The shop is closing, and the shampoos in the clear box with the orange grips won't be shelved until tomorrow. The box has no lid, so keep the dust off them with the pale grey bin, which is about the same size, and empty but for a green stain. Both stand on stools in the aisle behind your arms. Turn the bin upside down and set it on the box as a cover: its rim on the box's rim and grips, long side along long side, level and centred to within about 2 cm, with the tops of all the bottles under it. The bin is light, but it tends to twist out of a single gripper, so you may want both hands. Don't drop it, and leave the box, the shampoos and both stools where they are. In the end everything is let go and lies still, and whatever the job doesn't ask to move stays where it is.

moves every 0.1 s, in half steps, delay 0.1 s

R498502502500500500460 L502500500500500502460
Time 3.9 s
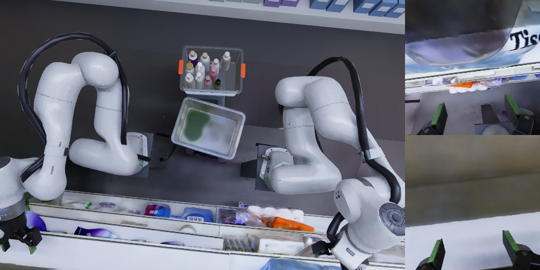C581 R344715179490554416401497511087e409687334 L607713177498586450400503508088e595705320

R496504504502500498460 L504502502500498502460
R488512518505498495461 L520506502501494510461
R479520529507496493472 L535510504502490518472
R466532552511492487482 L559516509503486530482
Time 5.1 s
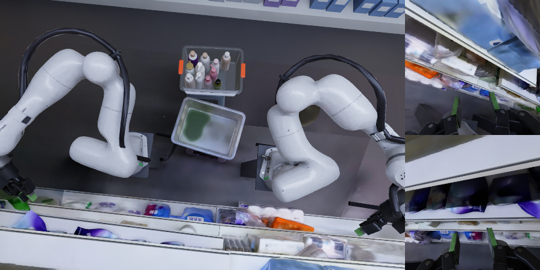C581 R331741224530560426406532488046e412698339 L646728197461571442428437470046e582694315

R502566625495486478500 L569556605498480532500
R510568624494490481500 L553562613497482529500
R513568625496492482500 L546566618497484525500
R520570622496494482500 L532570621499486522500
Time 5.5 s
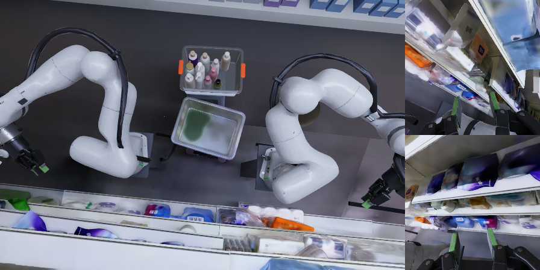C581 R332755251545552427414546479046e413703341 L660740220455560434451422462046e580691313

R524572620496494480500 L520572624500488520500
R532578617496496480500 L506574624502492518500
R536578617498498482500 L498574625502494516500
R543578612498500482500 L484578623502496516500
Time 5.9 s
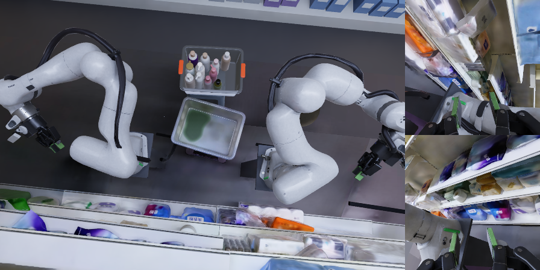C581 R339771276554542427422557475046e414707342 L663756246453553429467416458046e580692314

R549578609500500482500 L478582621502498514500
R556580604500500482500 L467584615502502514500
R558580600502502482500 L461586611504504514500
R563582593502502482500 L450588604503508512500
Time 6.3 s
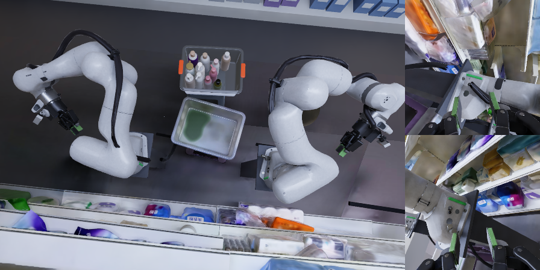C581 R350788299558535426430567477046e415711342 L656774271449549429477413456046e582696316

R569584591504502481500 L443590599503510512500
R576584584506502481500 L434594590501512512500
R578582582506502481500 L432596586499514512500
R585582577506502479500 L426598577500518514500
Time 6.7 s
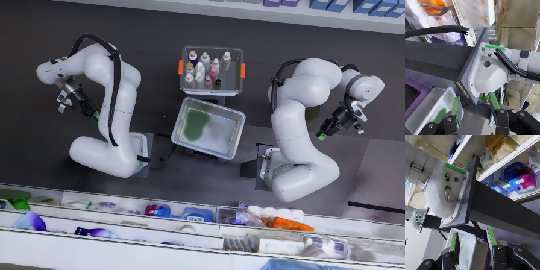C581 R366806318560529426440578481046e415717343 L643793292440545435481412456046e585702319

R587584572508500479500 L424598571500520514500
R592584564508498479500 L420600560498524514500
R595582559510498479500 L416602554496524515500
R599582557510496479500 L411602547494528515500
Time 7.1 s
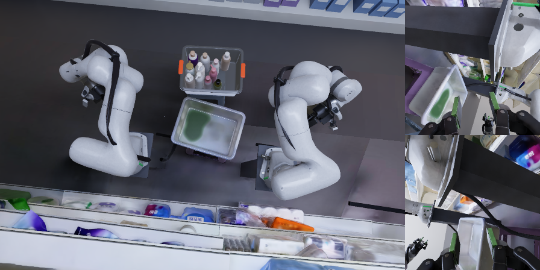C581 R387824332564524427453588487046e414725344 L625815305425537445484410460046e590713322

R601582553510494479500 L410602543494530515500
R602582547512492479500 L409598535492534515500
R604582544512490479500 L409598531490536515500
R609580540510486479500e479550496 L408596525488538516500
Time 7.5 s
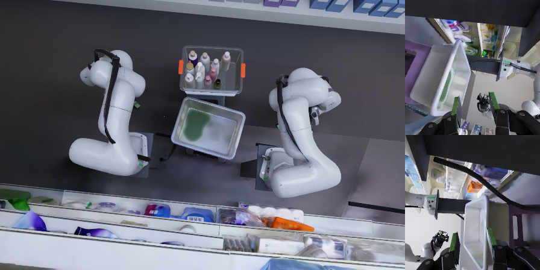C581 R409841342571518432469595493046e413735344 L605836313411525463486406469046e595727323

R609580538510484479500e479558492 L408594521486540516500
R605578536510478481500 L411592516484542514500
R605574534510476481500 L413590514480544514500
R596566527508476483500 L425578511481542512500
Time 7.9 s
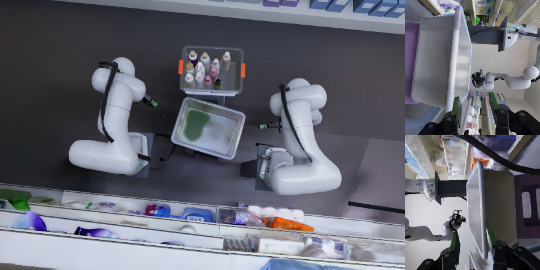C581 R433857350582511444485599498046e410747342 L584855316401511490490402485046e601741322

R581560525506478485500 L436568507483538510500
R553542520505482489500e508552481 L459546507485528506500
R538530516503486494500e510540483 L470532505489520505500
R521514508502494498500 L487518506494510503500
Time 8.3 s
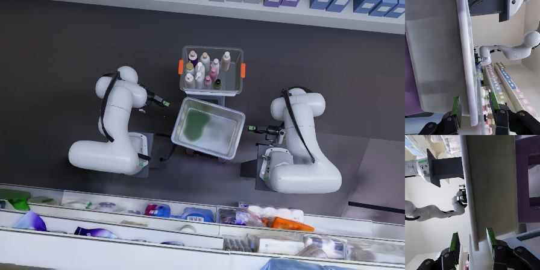C581 R448869354590505457495600501046e409758338 L572868317401504514496400499046e605752319

R511504507 L495510505e487514495
R497500506 L500504504e486508500
hold
hold
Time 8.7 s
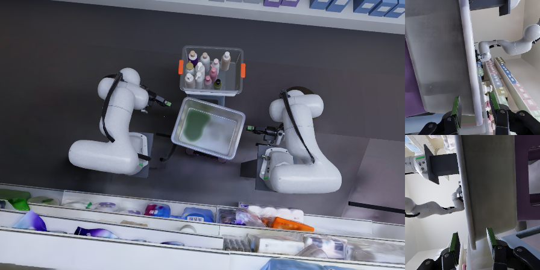C581 R450870355591504459496600501046e410760337 L571870317402504517496400501046e604754318

hold
hold
hold
hold
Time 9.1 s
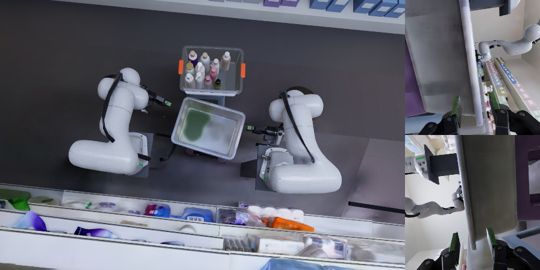C581 R451870355591504459496600501046e411760337 L571870317402504517496400501046e604754318

hold
R523500493 L489500505
R545498489 L477500509
R563498485 L469500514
R561498489500500500500 L472500517
R549498490e551500492 L478498515e472498501
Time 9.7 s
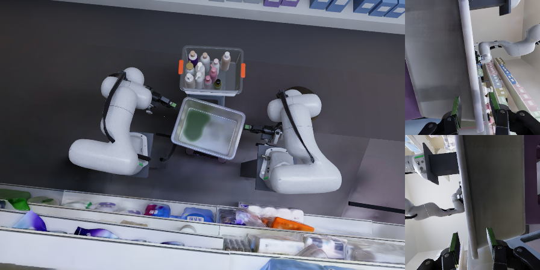C581 R460869353591504458496600501046e416758337 L566870320401503517497400501046e601754319

R541500489e553504488 L481498510e470502499
R531500488 L484498502
R521500493 L488500503
hold
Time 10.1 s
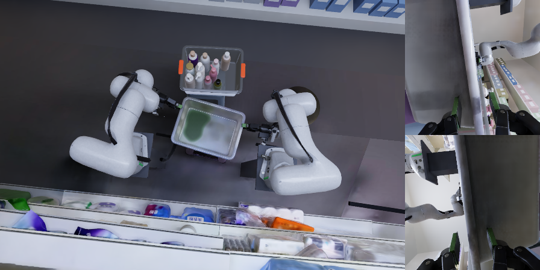C581 R469869350591504458496600501046e424758336 L562870321401504517496400501046e596754319

Re506502497
Re510504497
hold
hold
